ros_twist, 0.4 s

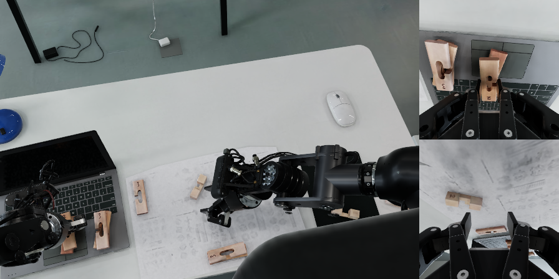R 364 32 70, 22 53 -82, -94 33 -4, 53. L 351 373 53, 24 5 -97, -18 98 0, 28. Camera 85 72 964, 44 -7 -90, -16 -99 0

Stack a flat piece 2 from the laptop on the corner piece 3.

right_twist: {linear: {x: -0.222, y: -0.056, z: 0.005}, angular: {x: -0.71, y: 0.17, z: 0.92}}
right_gripper: {position: 0.052}
left_twist: {linear: {x: 0.082, y: -0.218, z: 0.022}, angular: {x: 0.00, y: 0.00, z: -0.17}}
left_gripper: {position: 0.015}
